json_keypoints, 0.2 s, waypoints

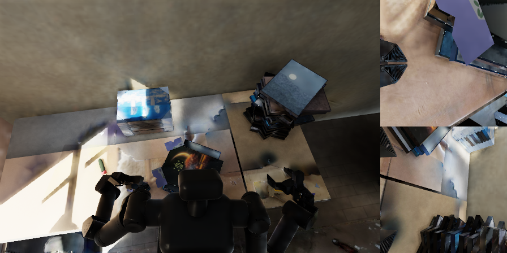R 264 -450 306, 75 30 -59, 36 -93 -2, 103. L 209 294 46, -8 -57 -82, -99 15 0, 3. Camera -101 36 1538, 46 -1 -89, 1 -100 1
{"right": {"points": [173.5, -485.9, 376.8, 241.3, -392.4, 307.3, 285.7, -507.1, 305.2]}, "left": {"points": [218.7, 362.2, 144.2, 197.2, 296.2, 45.7, 220.2, 292.7, 45.7]}}

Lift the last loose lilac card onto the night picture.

{"left": {"points": [220.5, 370.8, 142.2, 198.6, 304.7, 43.8, 221.8, 301.1, 43.9]}}
